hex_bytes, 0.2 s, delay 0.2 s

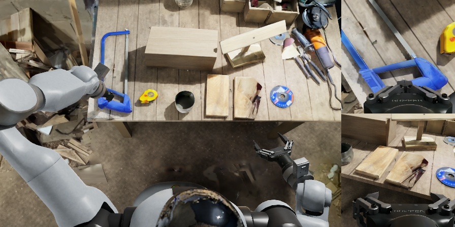R 379 1053 240, -22 58 78, 96 -2 28, 102. L -253 1120 431, 13 98 18, 83 0 -56, 2. Camera 1169, 0 95 30, 100 0 0

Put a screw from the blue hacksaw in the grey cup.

800800800800800800000959A2D8037E184982FFFF
